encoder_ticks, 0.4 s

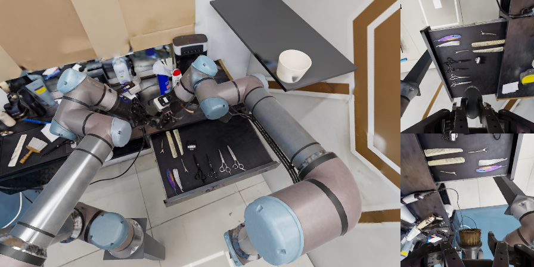R joints 110 -91 100 -106 -53 -77, 374 144 334, -11 61 -79, -98 -18 0, 58. L joints 71 -113 118 -115 -122 56, 370 170 348, 11 -61 -79, 98 18 0, 21. Camera -134 -2 1035, 54 -2 -84, -3 -100 1
3300,1011,3186,843,1443,1170,58,2860,757,3395,735,657,2685,21

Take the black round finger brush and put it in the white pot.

3303,1013,3195,827,1441,1178,2,2860,757,3395,737,657,2685,0
